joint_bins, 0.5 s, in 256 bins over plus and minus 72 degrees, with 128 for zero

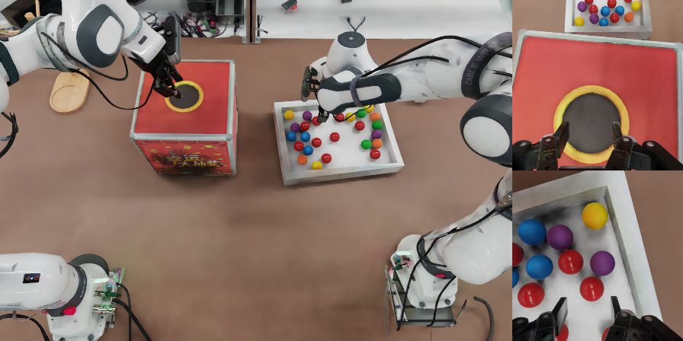R joints 28 19 -4 -124 2 144 -51, 515 -282 94, 1 1 -100, 97 -25 1, 51. L joints -3 -1 -28 -116 -20 124 69, 484 181 329, 0 -34 -94, -100 -2 0, 52. Camera -73 23 1027, 38 -5 -92, -9 -100 2

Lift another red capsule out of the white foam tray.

128 134 128 128 129 134 128 150 128 128 128 128 128 128 128 156
